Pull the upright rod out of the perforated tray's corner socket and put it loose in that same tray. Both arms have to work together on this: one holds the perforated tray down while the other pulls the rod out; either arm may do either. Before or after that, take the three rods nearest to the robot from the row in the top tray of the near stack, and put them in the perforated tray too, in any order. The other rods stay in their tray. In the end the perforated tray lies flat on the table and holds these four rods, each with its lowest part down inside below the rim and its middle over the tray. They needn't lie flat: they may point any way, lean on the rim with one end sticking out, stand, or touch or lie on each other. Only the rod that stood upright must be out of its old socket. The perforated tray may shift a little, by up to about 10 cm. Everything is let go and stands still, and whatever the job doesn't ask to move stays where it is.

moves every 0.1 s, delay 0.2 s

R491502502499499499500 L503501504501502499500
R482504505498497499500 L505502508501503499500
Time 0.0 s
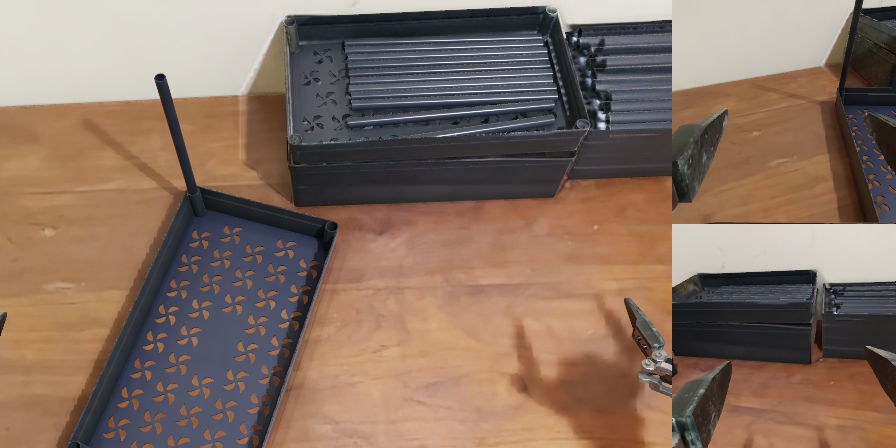C560 R577666331472524593596499529089e590681177 L412669328524526593597502474088e401680174

R463505509496494498488e531487514 L508504513502505499495e479490507
R453507512495493496488e541484523 L511504516503507498495e475488510
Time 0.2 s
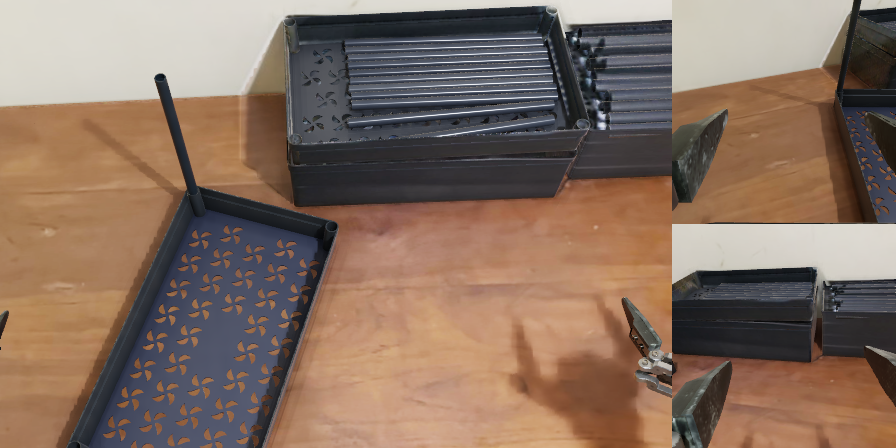C560 R576667332472526592596499530088e592681178 L412669329526525593596502473088e400680174

R440511512494490495481 L513510520502508497491
R437510514494489496487 L516509524503509496494
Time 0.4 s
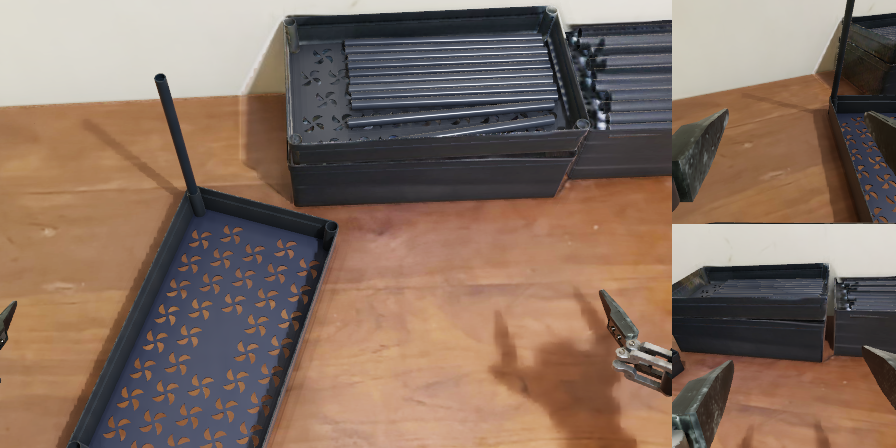C560 R569668334470529591595498532083e597679181 L414669332530523593595502469087e397678176

R435509516494489496482e554473560 L518509528505511496490
R436512515494489495488e558462570 L519510530505512496493e480502536
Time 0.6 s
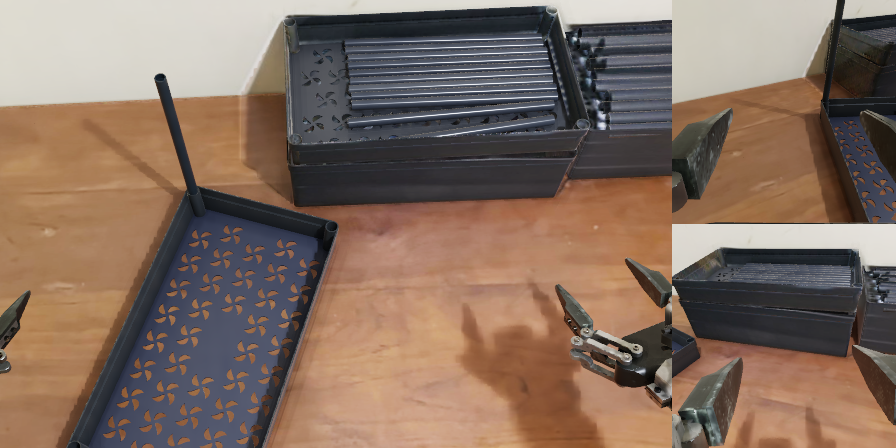C560 R558671337465534587593497538073e605677189 L417670336536520591593500463082e393678180

R438517513493489494483 L518512531504512496490e481503540
R440517514493490494488 L518511531504512496493
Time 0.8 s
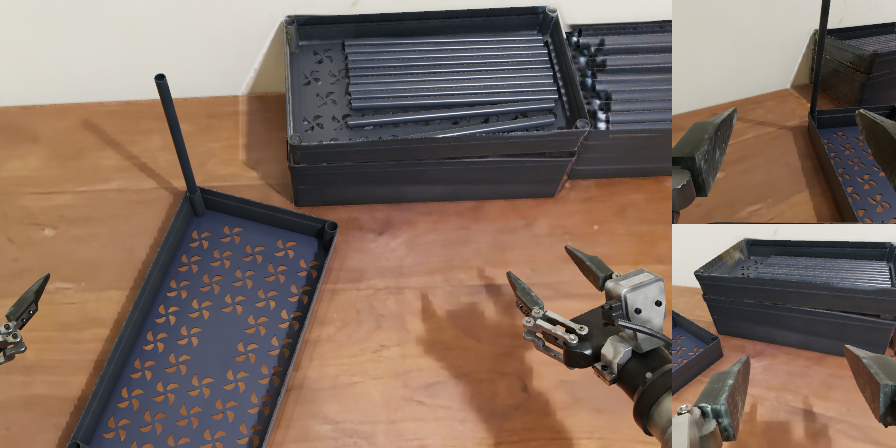C560 R546672340460538583590498544063e615672201 L422671342544515588589499455077e389679187

R441516516494490494483e517472586 L518510532505511496489
R442516516495490494488e506473585 L518510532505511496492
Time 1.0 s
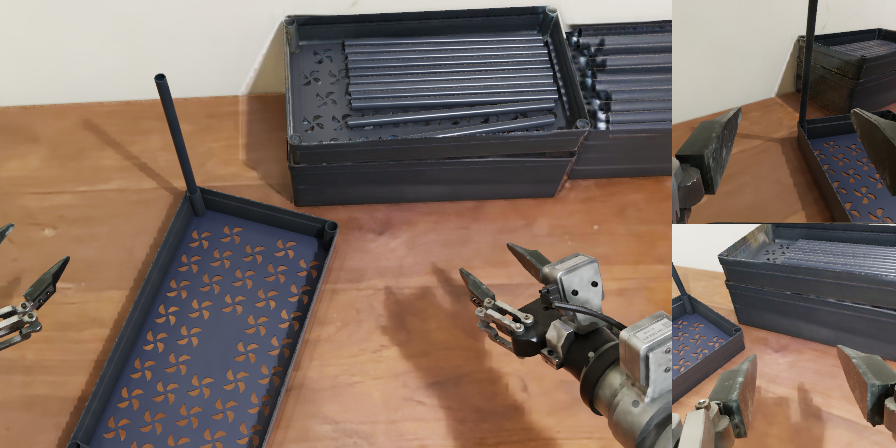C560 R534676343457544578587497550054e623666216 L426673348553511584585498447071e386679195

R443518517495490494483 L519511531504512496489
R442519517494490494488 L518510532504512497493
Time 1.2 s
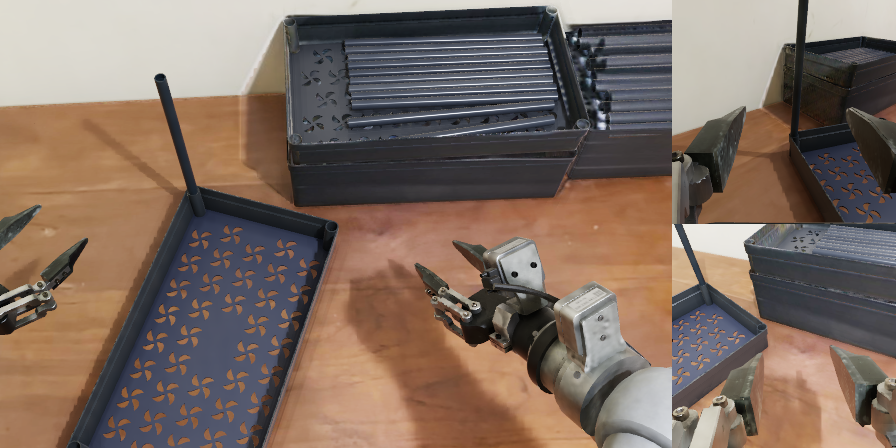C560 R522680346453550573583497555044e625662233 L430675354560506580580498440065e385681204

R442519517494490495483e478479576 L516509531505510497491
R444520518495490495488 L515509530505510496494
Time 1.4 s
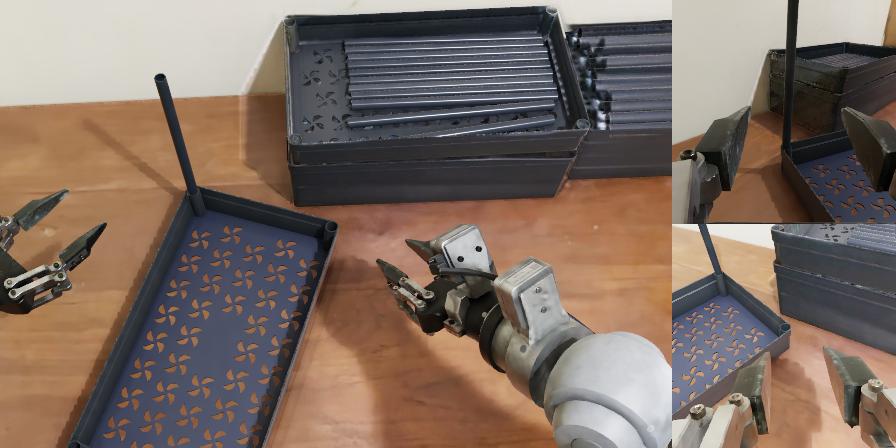C560 R511684349451555568580497561035e623658248 L435676359567501574574498433060e385683213

R445522518494491495482 L513509525503508497492
R444524516494491495488e462480561 L510507523502506498495
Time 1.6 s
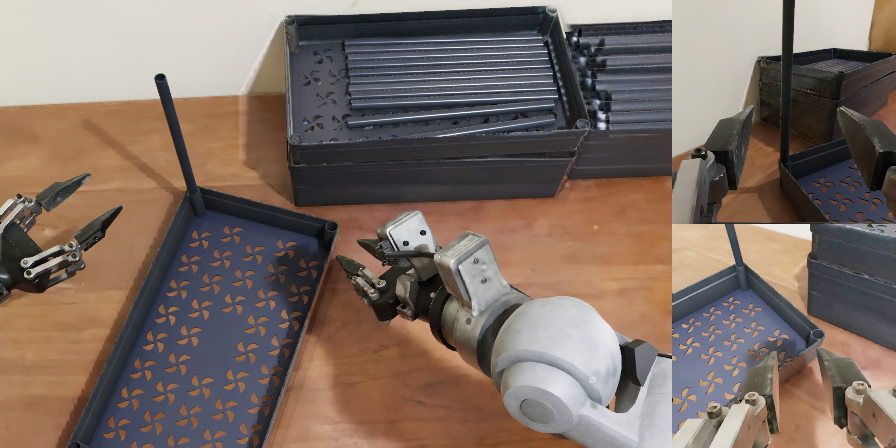C560 R500688352448559561575498566026e619655262 L438678365573497569569500427055e386685223

R449522517495492495487 L508504516502505498495
R453522515495492495493 L506504513502504498500
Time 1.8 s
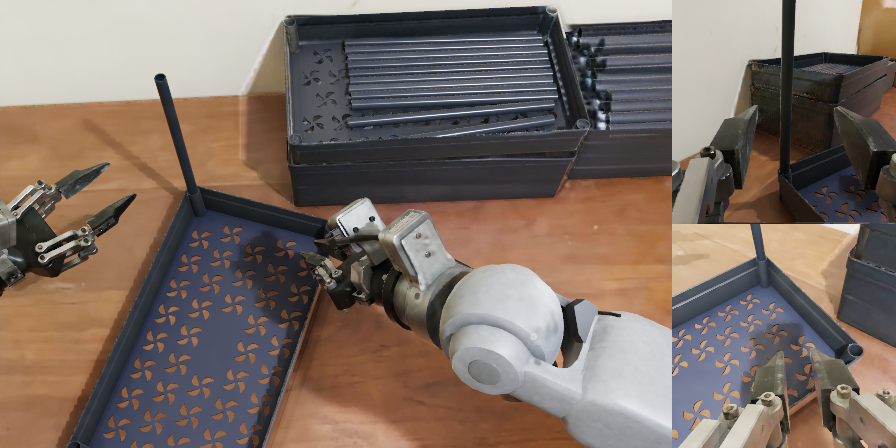C560 R489693355446563555571499571016e612652274 L441679370576494564565500424051e389686231

R465517512496494496490e469482534 L502503507
R475512509497496497494e477482525 L500502503
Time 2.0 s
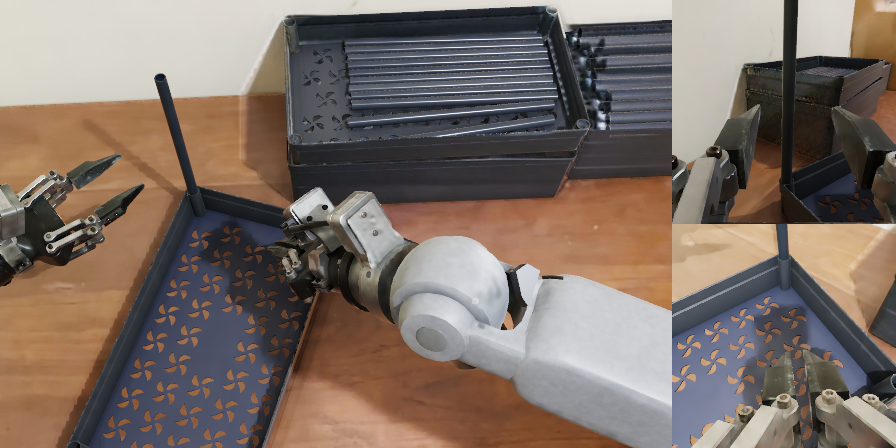C560 R479698357445567549566500575008e604649284 L443680372578492561562500421048e390687236

R489505506
R496502503
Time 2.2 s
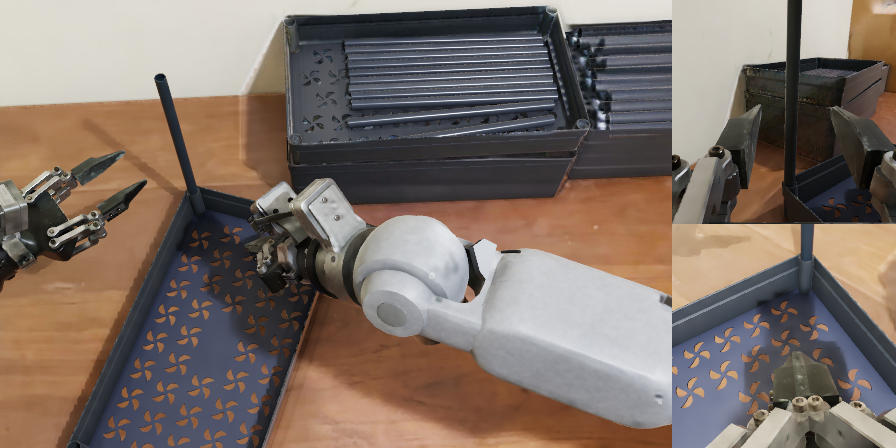C560 R472701359444570545564501577001e598646290 L443680374579491561561500421047e391687238

hold
hold
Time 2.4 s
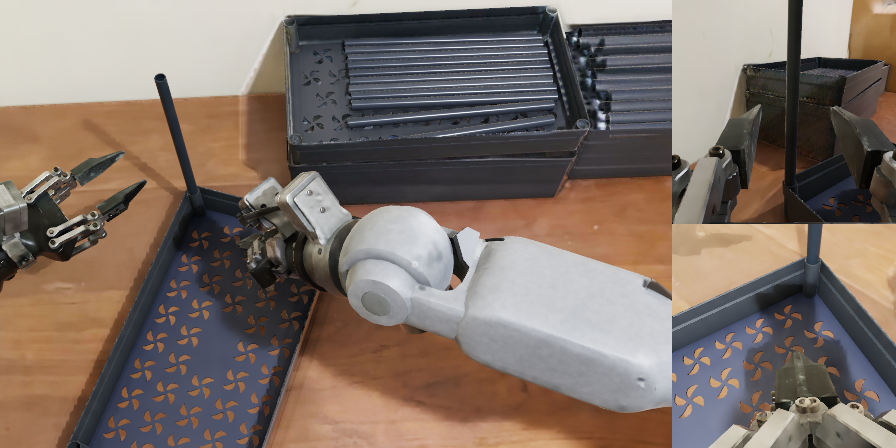C560 R470701360445571544563501578000e596645292 L443680374579491561561500421047e391687238

hold
hold
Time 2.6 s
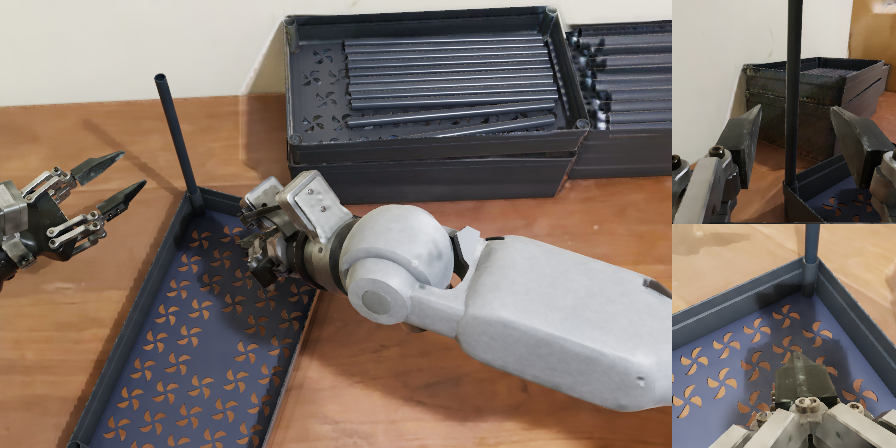C560 R470702360445571544563501578000e596644292 L443680374579491561561500421047e391687238

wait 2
R497507502 L508499506
R495514504 L515499511
R493526505 L525497518499500500488
R491534506e488495509 L529497523499500500488
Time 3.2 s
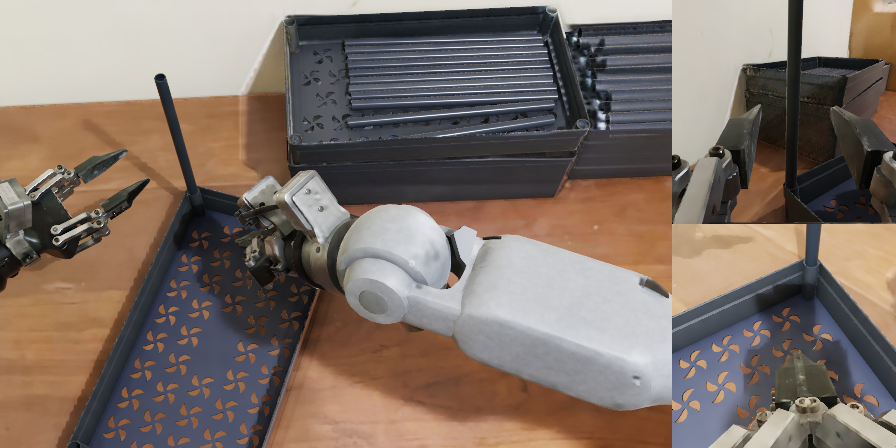C560 R469703361444570544563500578000e595645293 L445680375579491561561501421047e392687239

R493533504e488490510 L527495520500501500485
R498526505 L520497516500500500491
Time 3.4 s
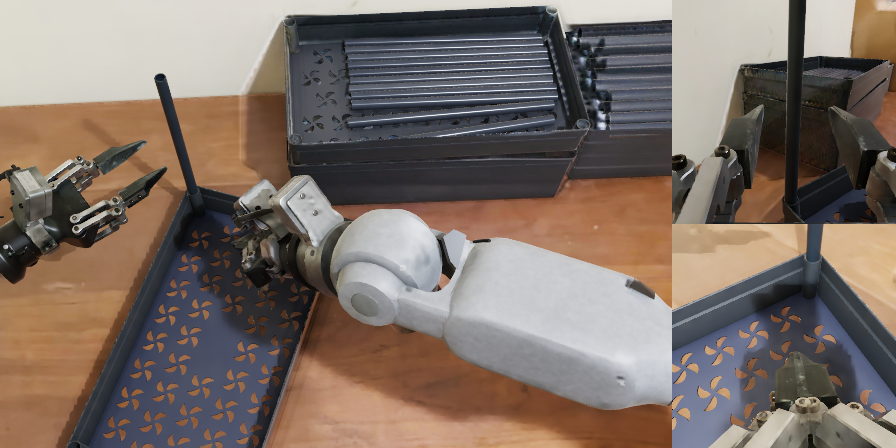C560 R467707363444570544563501578000e593645294 L450680379579492561561500421041e394688243

R500518503 L509499510500499500466
R500514500 L504500503500500499470
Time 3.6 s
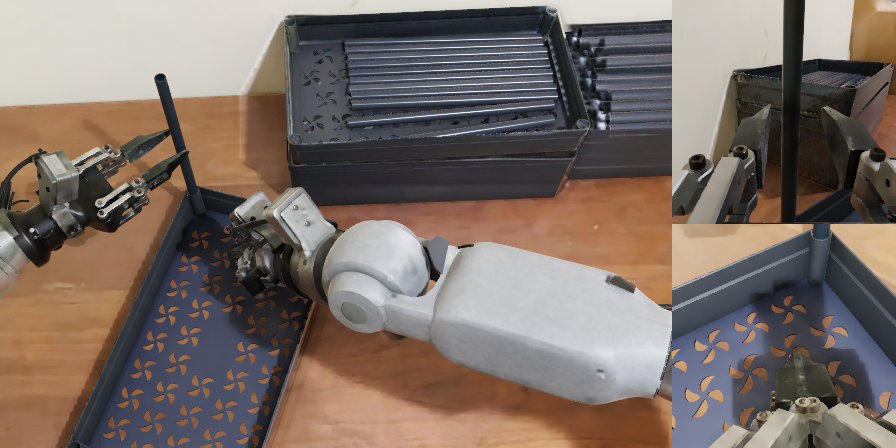C560 R466714363444570544563501578000e591644296 L456679382579491560560500420033e397688247

R500509498e497488505 L499500501500500500480
R500504499e498482507 L500500501500500500491
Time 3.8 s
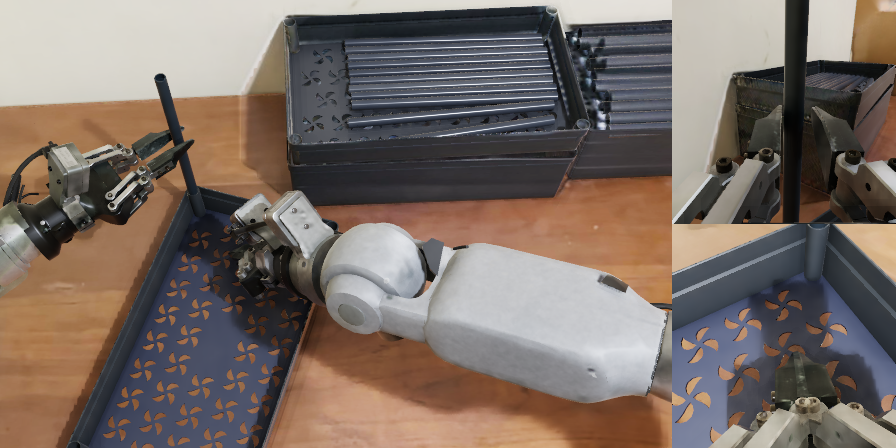C560 R466716364445570544563500578000e590644296 L457679384579491560561500420016e398688248

R503504499 L500492501500500500491
R503504499 L500484501500500500491
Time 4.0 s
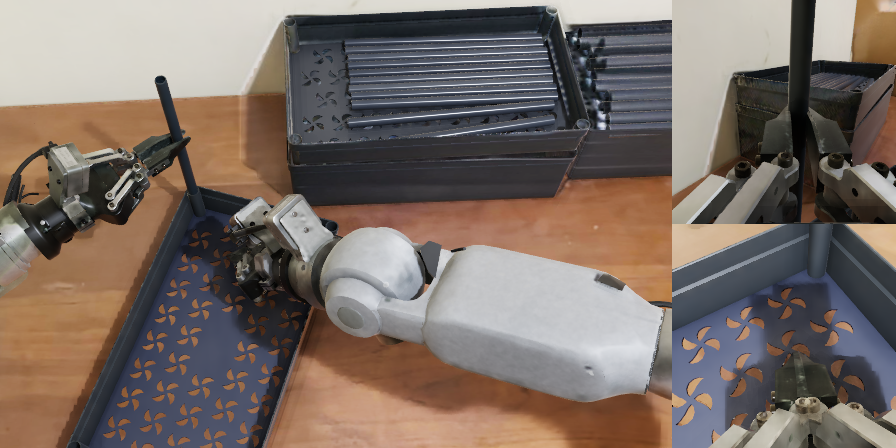C560 R465717364444570544563501578000e590642297 L457679384579491560560500420011e398688248

R502504499 L500470500
R503505498e498488504 L499458500
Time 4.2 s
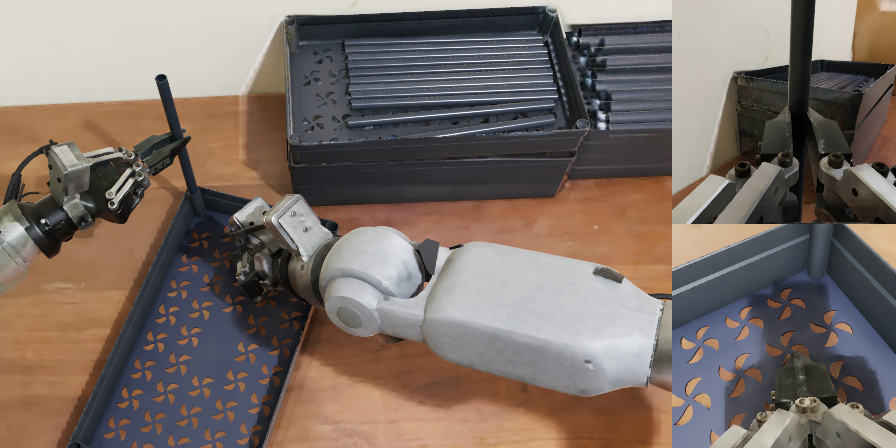C560 R465717364444570544563501578000e589640298 L457679384579492560561500420011e398688248

R504507497e498486505 L499454500
R503504499 L499468500
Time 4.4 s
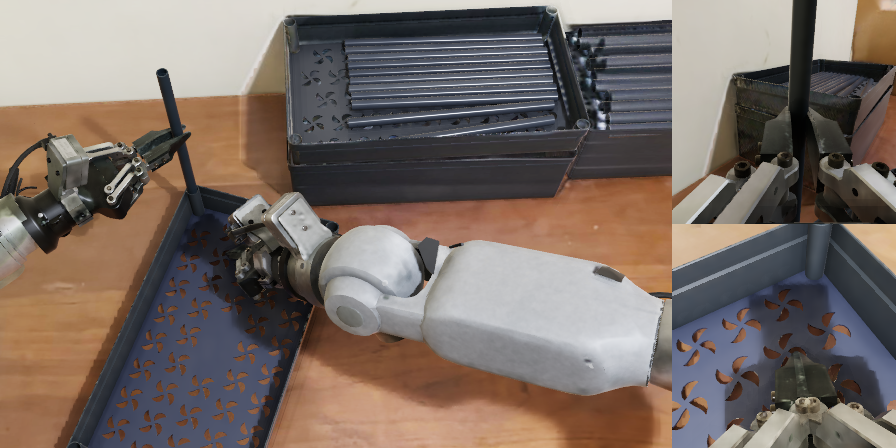C560 R465716364444570545563501578000e589639298 L458674384580493560560499420011e397687249

R502504499 L499484500
R502504498 L498492500
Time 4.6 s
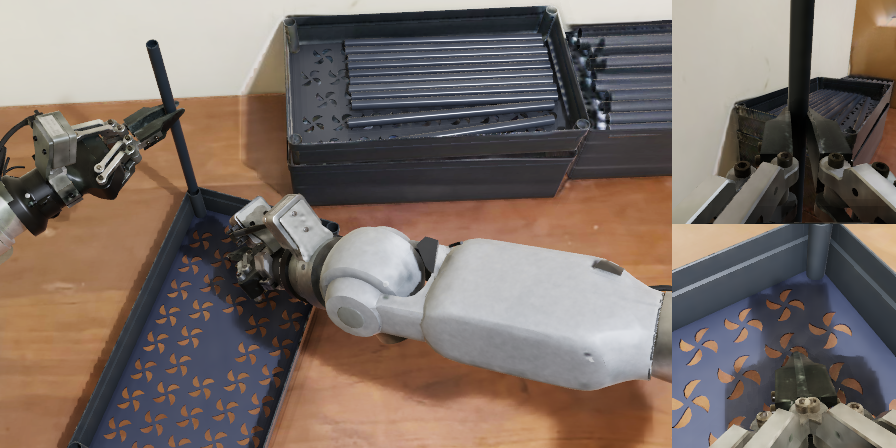C560 R465717364444570544563501578000e589637299 L458666384580491560560500420011e396686250

R502504498 L498499500
R502504498 L498499500
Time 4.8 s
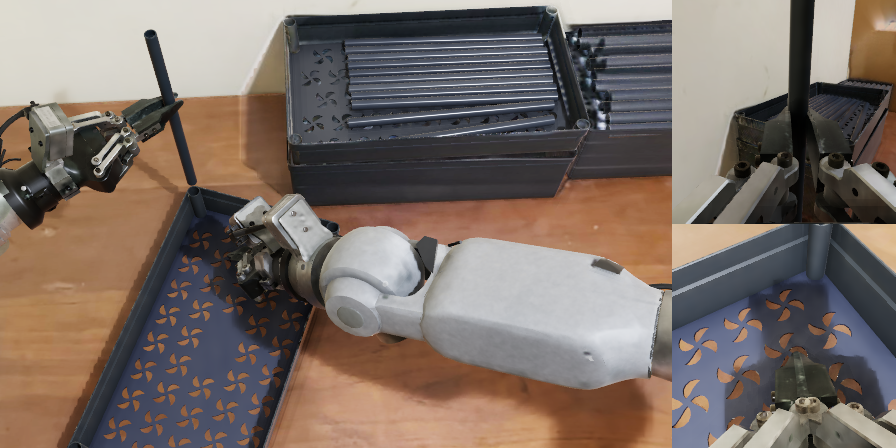C560 R465717364444570544563500578000e589636299 L458663384580491560560501420011e395686250

R502504498 L498499501
R502504498 L498499501
R502504498
R502503498
R502503498
R502503498
R502503499
R502503499
R501503499
R501503498
R501503498
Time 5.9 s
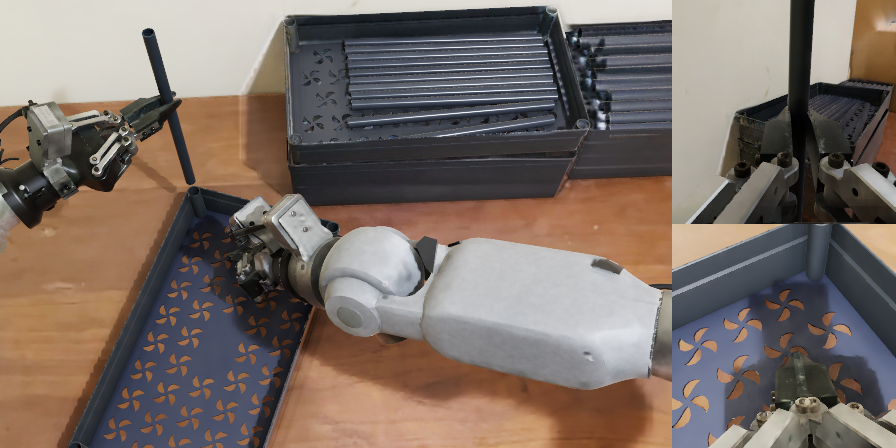C560 R465717364444570545563501578000e589636299 L457663384579491560560501420011e395686250

R501503499
R503495497500499499500
R505487496499498497500
R508471495499496496500 L501500495496499501491
R507455497501495496500 L501501491492498503491
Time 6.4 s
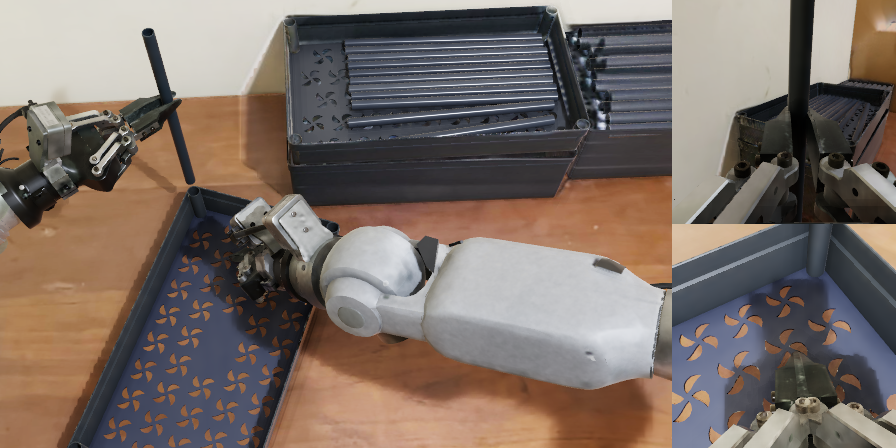C560 R467717363445572543562500578000e589635299 L457663384579491560560501420011e395686250

R513443500502494495500e510449500 L504500482487497506491
R519439501501492493500e510441497 L506501477483497507491
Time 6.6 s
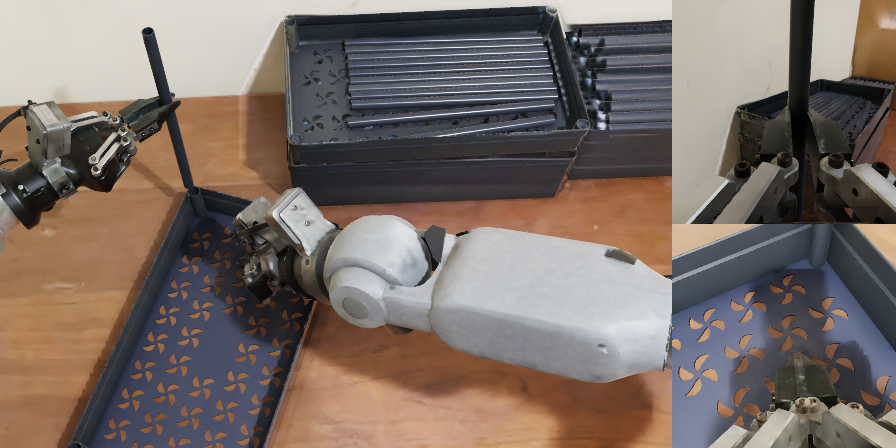C560 R469713361447575540560499580000e591631299 L457663384579495562562497421011e394685249

R532445508502491490500 L507501472482497508491
R538451511501490490500 L506504472480497509491
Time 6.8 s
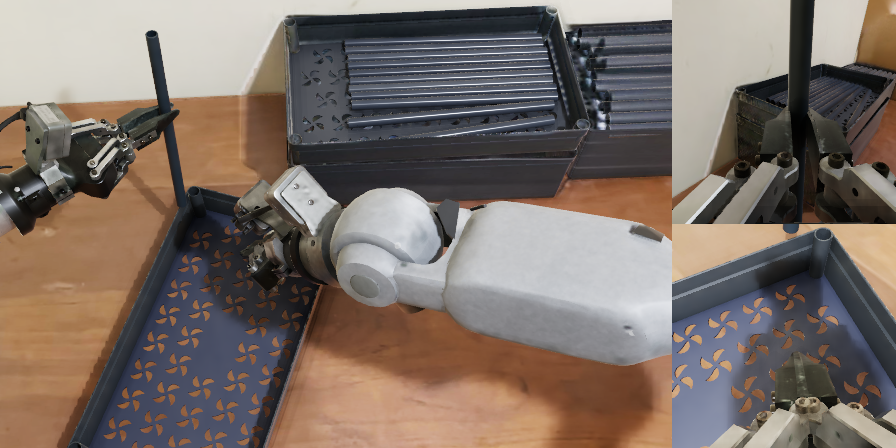C560 R472704359449578536555497583000e593622299 L457664381577506564564491424011e391684246

R544461514501490489500 L505507472480497510491e451449494
R551465521502491488500e498432483 L503508474480496510491e428410497
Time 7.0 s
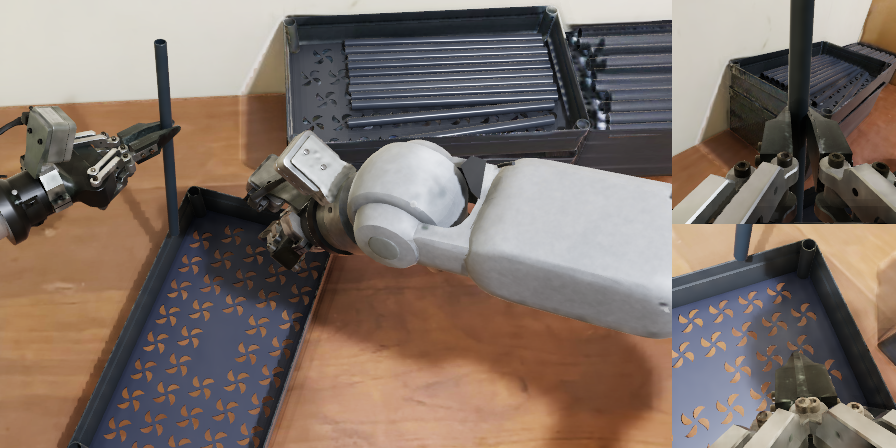C560 R479695359452582532548495587000e595610297 L458666375574520564567483428011e387681244

R553470520501491488500e497445483 L499523474477496513491e437395503
R553471520501490488500 L501529472476497512491e460401511
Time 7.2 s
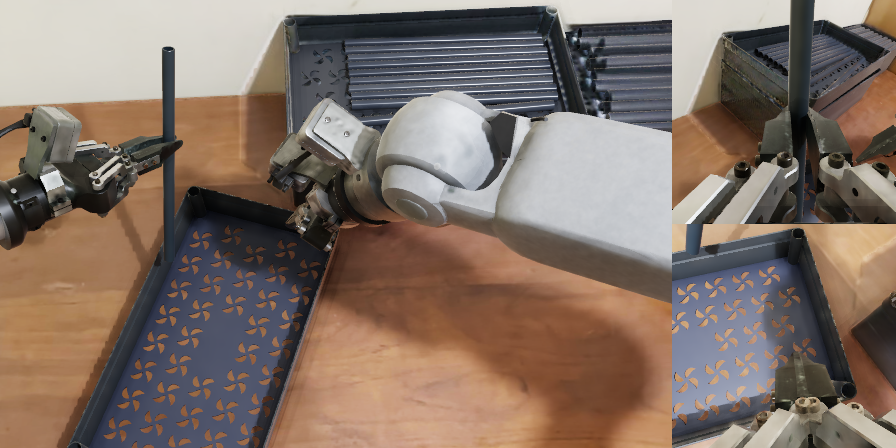C560 R488689360457586527541492591000e595598295 L458665371571532563570476433011e377670244

R551472519501490488500 L497530476478497512491
R549472519501490488500 L495531478478496512491
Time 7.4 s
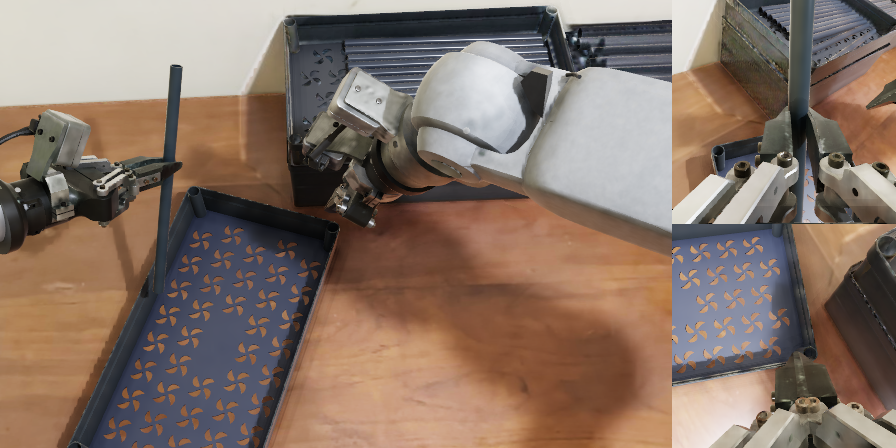C560 R499685363463590523533489594000e595588291 L458670366566547558574470440011e366650245

R547474523501490488500e480466492 L493534478477496512491e500418525
R546477528500489487500e473470498 L490537478476495512491e509417529
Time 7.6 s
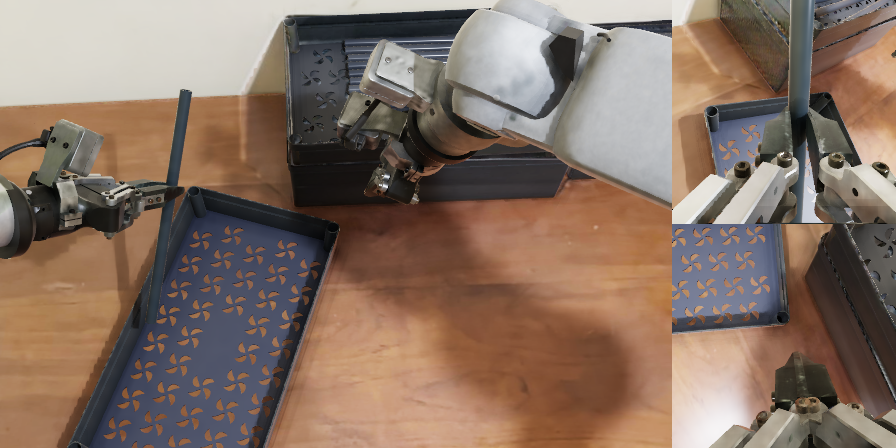C560 R510681365469593520525488596000e594582289 L458675361562559551577467446011e362635248

R544484539500488485520 L488543478475494513491e518421533
R537489547500488485520 L486547479475494514491e526427537
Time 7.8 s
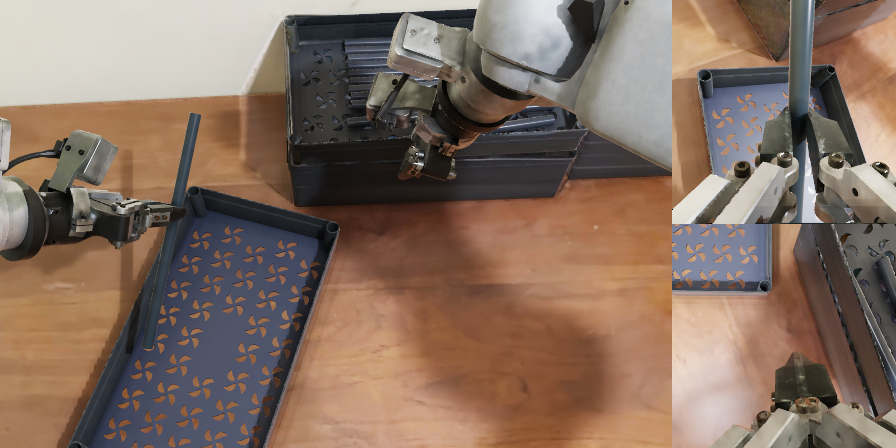C560 R519677369476596516515487598000e590576288 L459680357558569544580464452011e362622252

R524497548500490487517 L485549481478495513491e530447537
R516502547500491489506 L488549484482495511490
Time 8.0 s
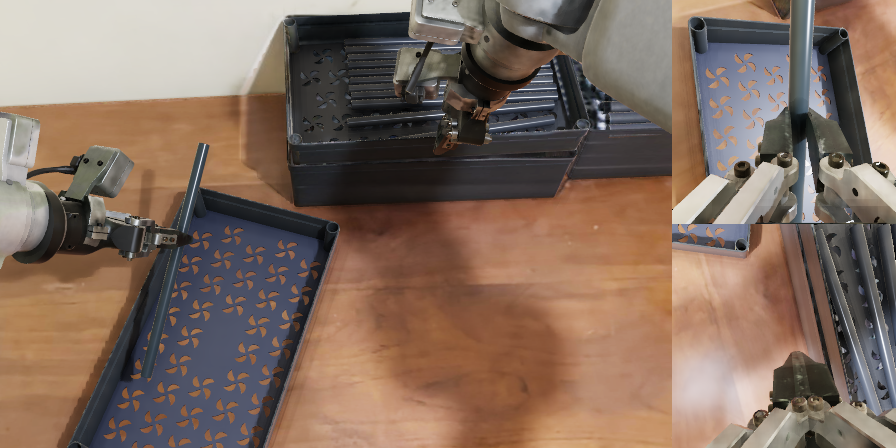C560 R529675376485598514505487599007e583574290 L459688352551579532584462461011e366609259

R508504536500493492500 L494547486487496507490
R504503527500495495500 L499545488490498505490e523494528
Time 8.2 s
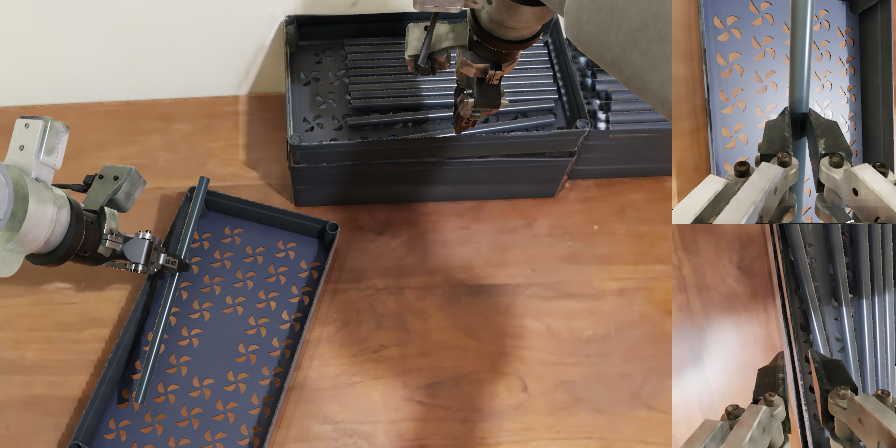C560 R534675385493599512497487599018e575576295 L457698349544587522588464469011e372600266

R499501514500497498500e490514509 L499536493494499503490e519493521
R498499506e499508504 L497526497498500502490
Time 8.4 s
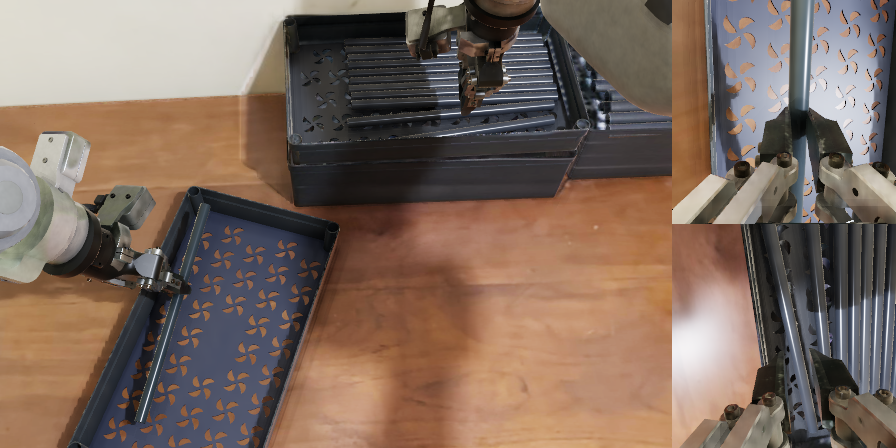C560 R536676391498599512492488599018e568580299 L456706346540591515590465474011e376598272

R494498501 L497512501
R496497501 L500506498e504498504
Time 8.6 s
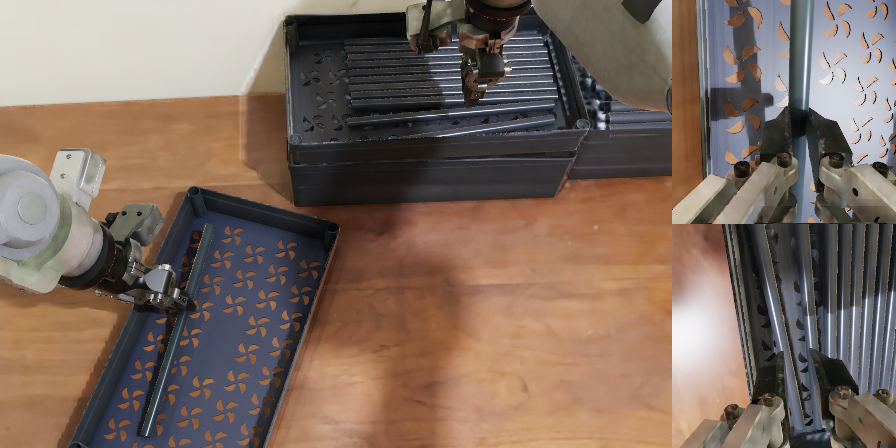C560 R537676394500599512490488599018e566582301 L456713345538592512591466476011e379597275

R496498500 L501502499e504496503
R496498500
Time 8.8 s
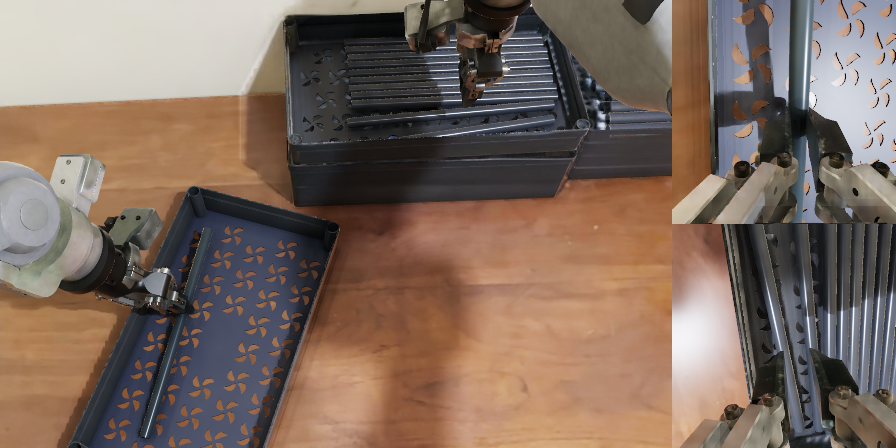C560 R536676394499599512491488599018e566583301 L456715345538592512591466476011e380597276

R496498500
R496498500
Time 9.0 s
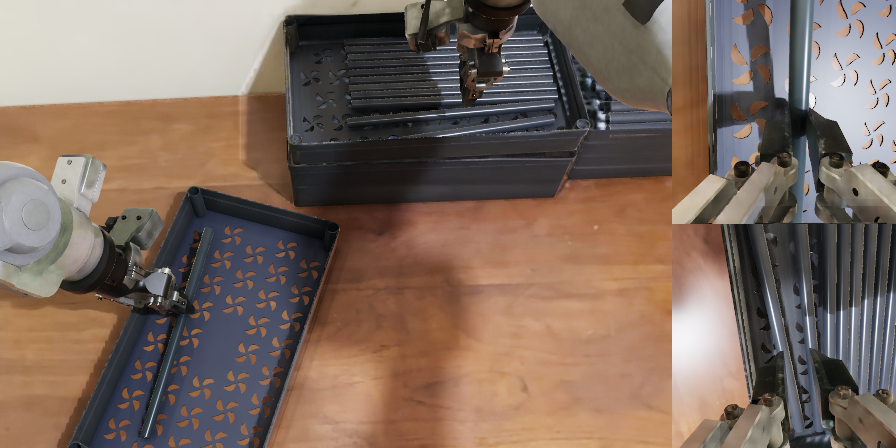C560 R536676394499599512491488599018e566583301 L456715345538592512591466476011e380597276

R496497500
R496497500
R496498500
R496498500
R496498500
R496497500
R496497500
R497498500
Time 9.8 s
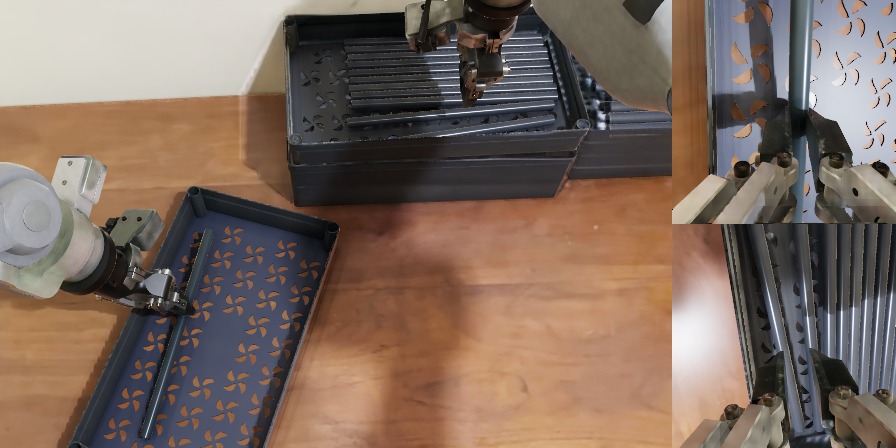C560 R536676394499599512491488599018e566583301 L456715345538592512591466476011e380596277

R497498500
R497498500
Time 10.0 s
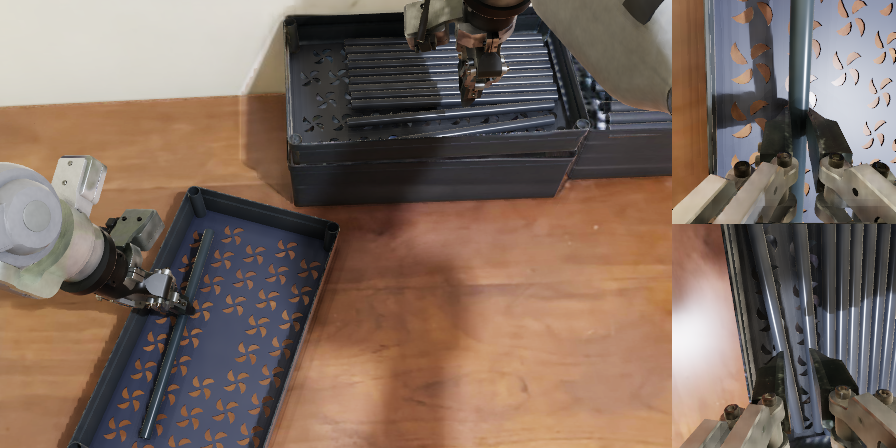C560 R536676394499599512491488599018e567583301 L456715345538592512591466476011e380596277

R498499500
hold
hold
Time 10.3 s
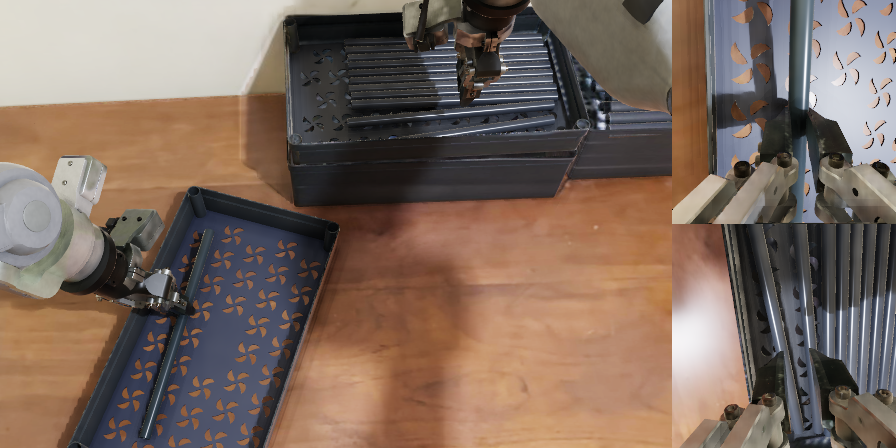C560 R535676394499599512490488599018e567583301 L456715345538592512591466476011e380596277

hold
R500504498497497500500 L500500500500500500516
R500509496494494499500 L500499500500500500516
R500524497494495499500 L498489501501500498514e503485497
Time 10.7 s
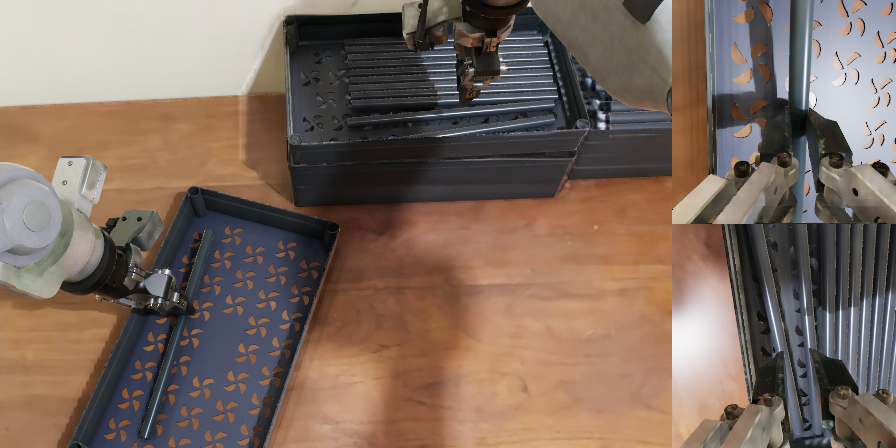C560 R535676394498599511489489599018e566583301 L456715345538592512591466476011e380596277

R499536498495496499500 L496479502503499497506e499479489
R501534497497498499500 L486463508507497494500
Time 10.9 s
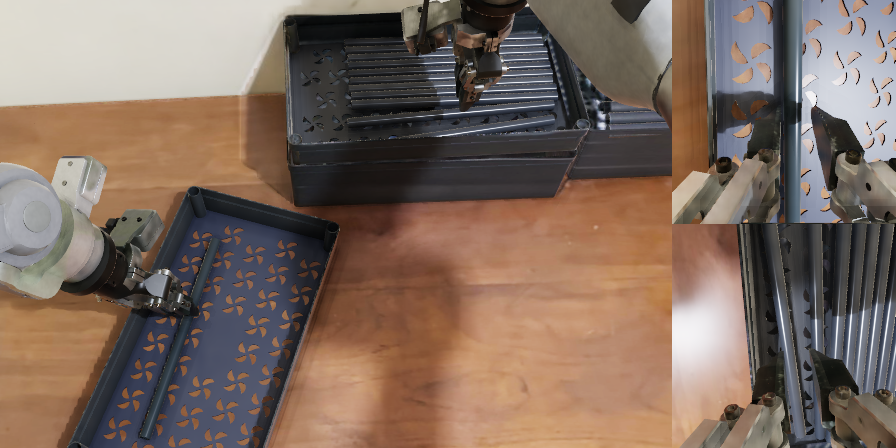C560 R535678393498600507485493599018e564586303 L456715344538592512591465476023e381595276

R501525498 L482453509509497491500
R501516499 L468455519510493489500
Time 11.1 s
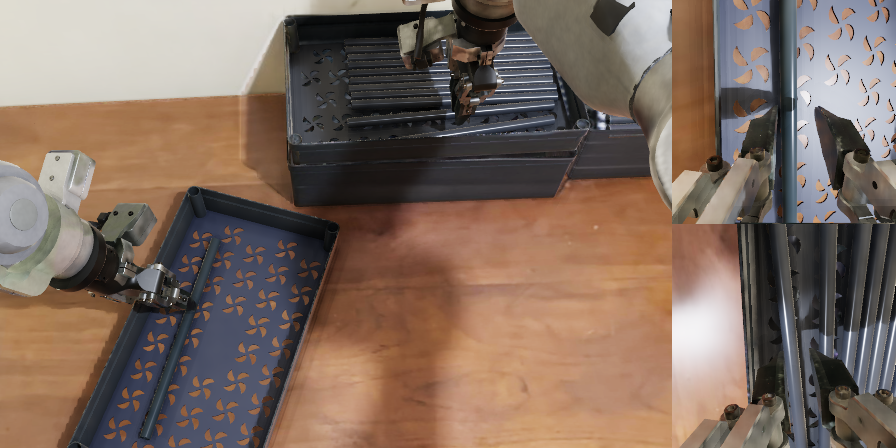C560 R535685392498600504482496598018e563590305 L455709345541590515590464476026e379592273

R502515499 L462460525511491488500e475503458
R502510499499500500481 L451473532510488490500e480507466
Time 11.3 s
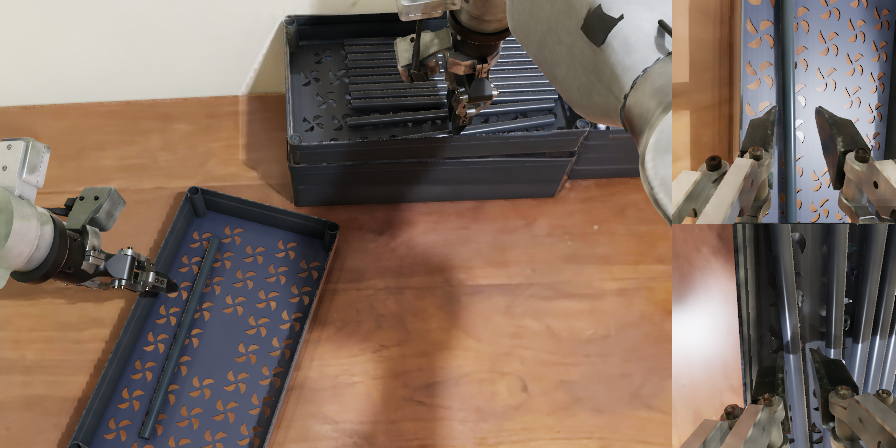C560 R535688392499600504482496598018e562592305 L450700348546586522588459476026e373591265

R502506499499500500481 L446482535509487491500
R502502501500500499488 L447487535508488491500
